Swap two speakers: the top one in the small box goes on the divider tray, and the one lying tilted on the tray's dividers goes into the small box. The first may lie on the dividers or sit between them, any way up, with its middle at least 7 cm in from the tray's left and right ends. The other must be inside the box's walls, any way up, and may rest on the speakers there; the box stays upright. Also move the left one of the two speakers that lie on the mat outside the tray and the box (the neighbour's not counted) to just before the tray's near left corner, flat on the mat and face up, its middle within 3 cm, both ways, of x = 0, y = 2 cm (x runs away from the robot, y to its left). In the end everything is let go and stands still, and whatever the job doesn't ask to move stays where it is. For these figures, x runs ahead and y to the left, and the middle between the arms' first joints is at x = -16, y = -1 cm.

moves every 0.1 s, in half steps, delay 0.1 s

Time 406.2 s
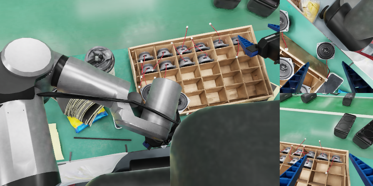C577 R590664338470562573593501537101e610648229 L520692262513598489438500422078e452602284

L500516500
L500530498
L503556492
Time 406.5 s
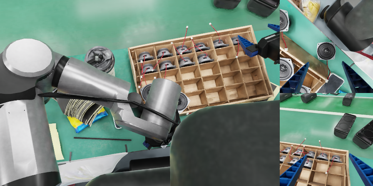C577 R590664338470562573593501537101e610648229 L520694262514598489438500422078e453603283

L508574491
L504566488
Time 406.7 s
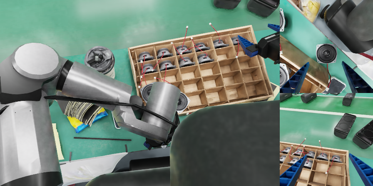C577 R590664338470562573593501537101e610648229 L521700262514598489438500422078e454607283

L504552490
L505538495e504536486
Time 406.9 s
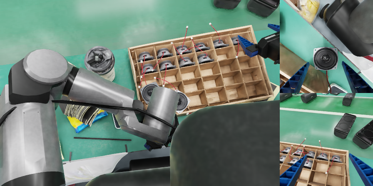C577 R590664338470562573593501537101e610648229 L522707261514598489438500422078e455612282

L503530494e502532486
L503516496
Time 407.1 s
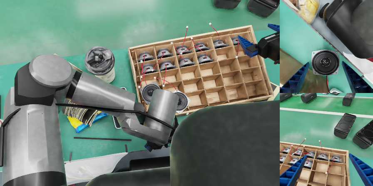C577 R590664338470562573593501537101e610648229 L522711260513598489438500422078e456615281

L502504500
hold
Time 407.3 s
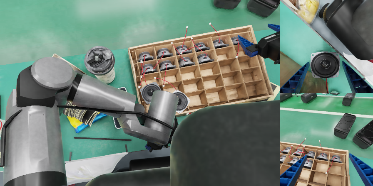C577 R590664338470562573593501537101e610648229 L522712260513598489438500421078e456616280

hold
hold
L500500500500500500472
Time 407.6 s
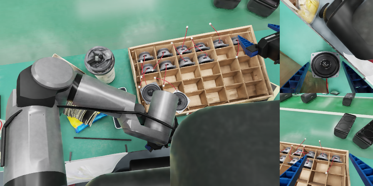C577 R590664338470562573593501537101e610648229 L522712260513598489438500422078e456616280

L500500500500500500472
L500500500500500500485
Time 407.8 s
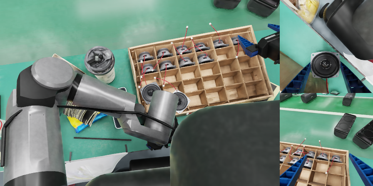C577 R590664338470562573593501537101e610648229 L522712260513598489438500422066e456616280

L500500500500500500486
L500500500500500500486
L500500500500500500486
L498486500
L494474499
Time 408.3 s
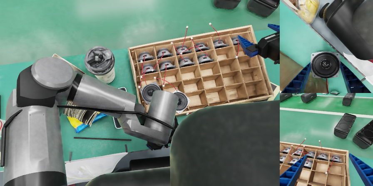C577 R590664338470562573593501537101e610648229 L522711260513598489438499422066e456616280

L469472501502508500490
L447478502502516500490
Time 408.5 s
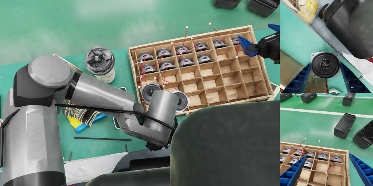C577 R590664338470562573593501537101e610648229 L521709260513598489437500423066e454614280

L449500502500514500490
L465516500500508500490
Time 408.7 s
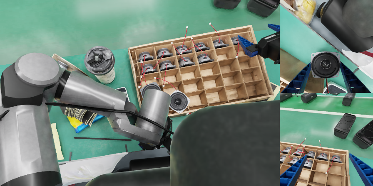C577 R590664338470562573593501537101e610648229 L515707260513598488432500427066e450612280

L482524499
L494526499e492528487
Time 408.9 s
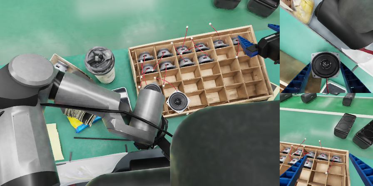C577 R590664338470562573593501537101e610648229 L513709260513598488430500428065e448612280

L498516500e494524489
hold
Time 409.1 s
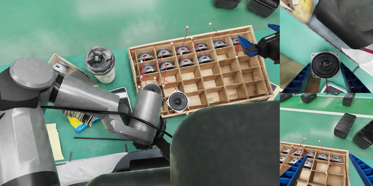C577 R590664338470562573593501537101e610648229 L512712260512599488430500428066e447614279

hold
hold
